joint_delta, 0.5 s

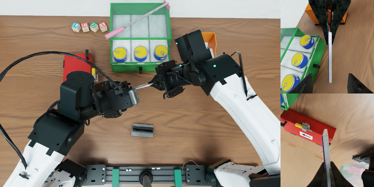R joints 26 89 79 -53 -33 95, 295 -12 232, 11 64 -76, -86 -32 -39, 5. L joints -25 56 48 -28 26 46, 255 62 261, 49 -70 -52, -86 -31 -40, 41. Camera 72 39 785, 32 -2 -95, 0 -100 3

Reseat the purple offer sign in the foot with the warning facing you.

R500494499504500500495 L500500500500500500499
